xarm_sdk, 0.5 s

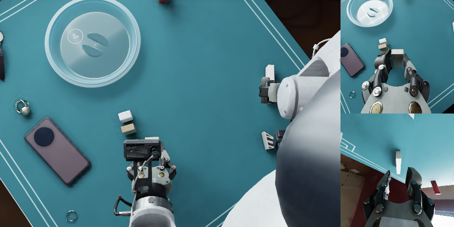R 223 -221 66, 21 -16 -96, 60 80 0, 42. L 279 85 101, 67 -43 -61, -56 -83 -2, 29. Camera 197 97 1015, 13 -10 -99, -59 -81 0
right.set_servo_cartesian([222.9, -221.5, 66.2, 179.9, 15.3, 143.0])
right.set_gripper_position(294)
left.set_servo_cartesian([279.1, 85.5, 100.6, -178.6, -52.6, -34.9])
left.set_gripper_position(207)

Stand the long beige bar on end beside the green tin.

right.set_servo_cartesian([223.1, -221.4, 66.3, 179.9, 15.4, 143.1])
right.set_gripper_position(292)
left.set_servo_cartesian([268.0, 132.6, 86.7, -179.8, -74.3, -19.4])
left.set_gripper_position(0)
